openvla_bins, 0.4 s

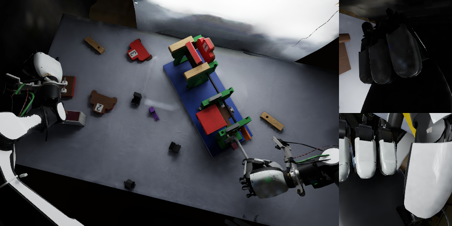R 256 169 870, 1 21 98, 90 -43 9, 15, tips 44 95 69, 47 54 74, 26 78 11, 41 75 -2, 54 74 -18. L -451 -109 941, -34 21 91, 5 -97 24, 88, tips 33 -127 79, 35 -12 82, 23 -72 15, 36 -75 1, 52 -72 -12. Camera 985, 0 -24 -97

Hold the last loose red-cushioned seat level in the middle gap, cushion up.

128 128 128 128 128 128 0 128 128 128 128 128 128 128 128 128 128 128 128 128 128 128 160 129 151 129 128 128 255 128 128 128 128 128 128 128 128 128 128 128 128 128 128 128
